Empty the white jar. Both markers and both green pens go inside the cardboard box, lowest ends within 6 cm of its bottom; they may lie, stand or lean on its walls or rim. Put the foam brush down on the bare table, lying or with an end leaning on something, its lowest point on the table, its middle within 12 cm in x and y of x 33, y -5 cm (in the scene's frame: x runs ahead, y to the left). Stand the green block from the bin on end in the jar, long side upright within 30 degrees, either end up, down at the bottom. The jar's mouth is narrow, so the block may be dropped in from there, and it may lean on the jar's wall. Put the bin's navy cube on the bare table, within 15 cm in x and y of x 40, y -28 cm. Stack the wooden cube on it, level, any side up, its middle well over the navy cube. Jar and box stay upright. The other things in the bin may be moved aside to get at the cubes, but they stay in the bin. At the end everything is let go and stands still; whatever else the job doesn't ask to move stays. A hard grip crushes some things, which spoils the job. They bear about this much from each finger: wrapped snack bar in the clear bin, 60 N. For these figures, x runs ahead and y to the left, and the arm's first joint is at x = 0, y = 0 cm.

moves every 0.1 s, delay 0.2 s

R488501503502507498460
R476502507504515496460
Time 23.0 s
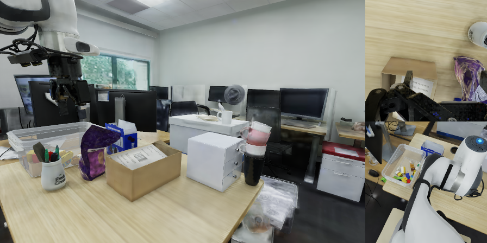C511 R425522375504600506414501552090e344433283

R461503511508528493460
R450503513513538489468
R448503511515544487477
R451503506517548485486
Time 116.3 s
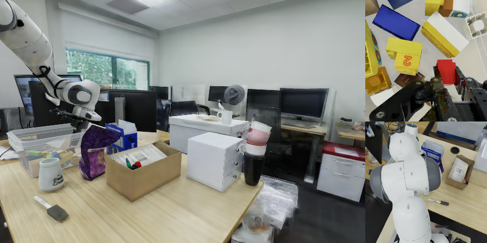C511 R368577458472594482446500584024e368454367

R497502503
R498501503
R499499503
R499499503
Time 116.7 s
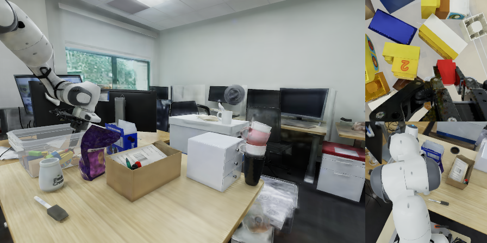C511 R366578458471594482448500586024e368455368

R500499502
hold
hold
hold
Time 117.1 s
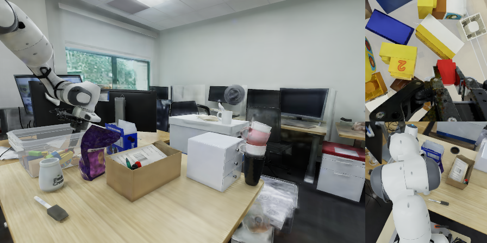C511 R366578459471594482449500586024e368455368

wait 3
R500500499500499500514
R500500499500499500511
R500499499500499500511
R501499499500499500505
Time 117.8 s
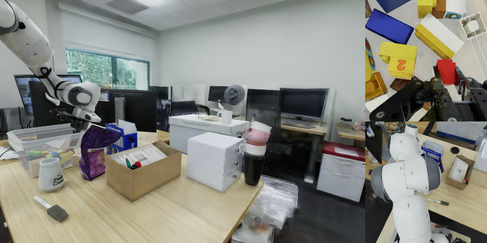C511 R366578459470594482449500586030e368455368

R502486500
R503472500
R502463495499503501500
R500457487499506502500
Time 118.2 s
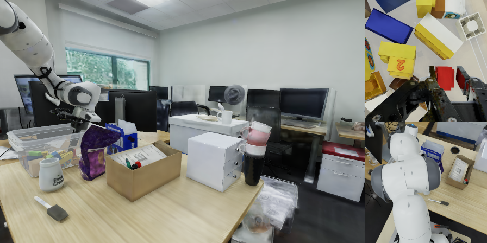C511 R366578460470594483449499586035e368455368

R496459472498515503500
R491464458498522505500
R486471444497529507500
R485476437498534508500
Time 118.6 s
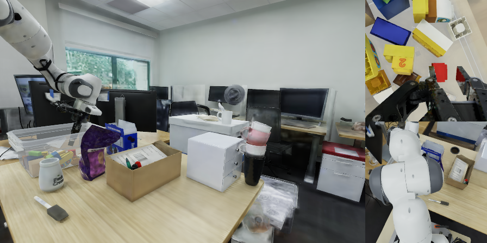C511 R366567458466593486458499591035e369449362

R485481434499537507495
R485484432499538507495
R484489433499535506495
R484493435499531505500
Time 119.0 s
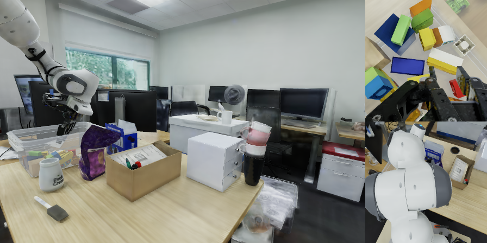C511 R361562445454589496490499599030e367440349

R486503448500524503500
R486511460500518501500
R486516475500511500500
R486518485500507499500
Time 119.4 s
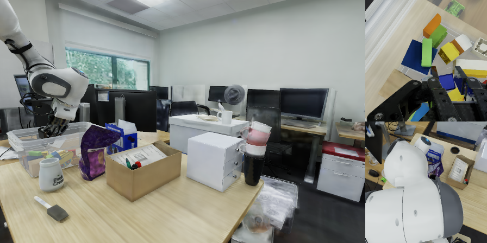C511 R357562432450586507515500599029e365433337

R489515492500504499500
R492513495500503499500
R495510497
R498507497
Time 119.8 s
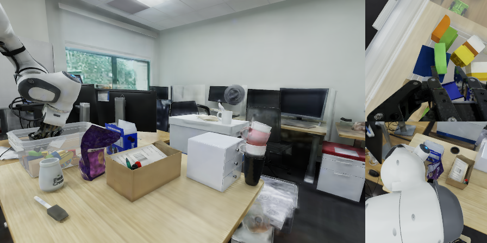C511 R354566429450586509519501598029e364432335

R499505497
R500504497
R500503497
R500503497
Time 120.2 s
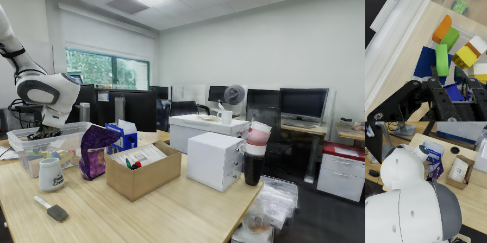C511 R353567429450586509519501598029e364433336

R499503497
R499502497
R500500498
R501499499
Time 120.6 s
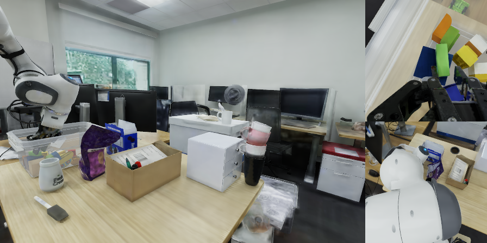C511 R353568428451586510520501598029e364433336

R502498499
R502498499
R501498499
R500497499
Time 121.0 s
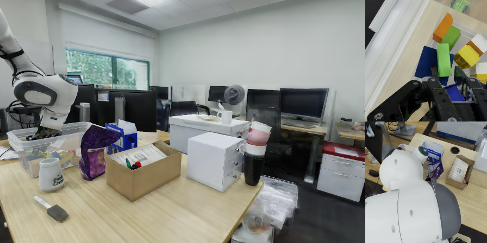C511 R353568428451587510521501598029e364433336

R499498499
R499498499
hold
hold
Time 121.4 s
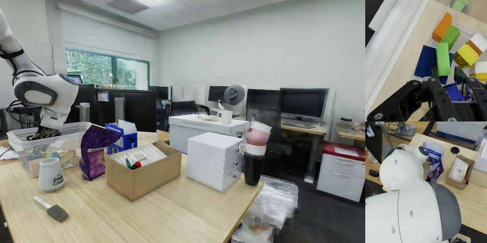C511 R353568428451587510521501598029e364433336

hold
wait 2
R498502501500498500500
R496505501500496500500
R496505501500496500500
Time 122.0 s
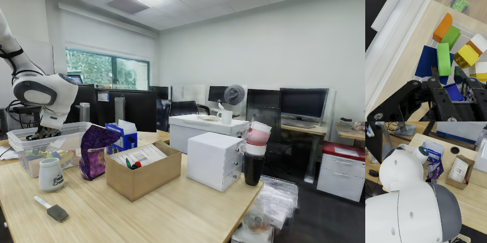C511 R353568428451587510520500598029e364432335

R496506501
R497506501
R498507502
R499506502
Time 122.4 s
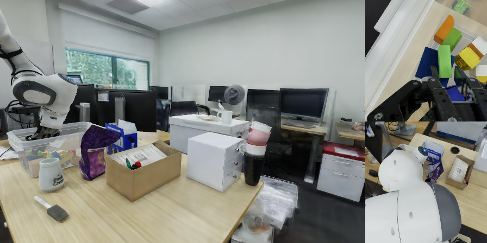C511 R352568428451587510518499598029e363432335

R499506502
R499506502499500501494
R499506502499500501494
R499505502499500501472
R499504503499500500477
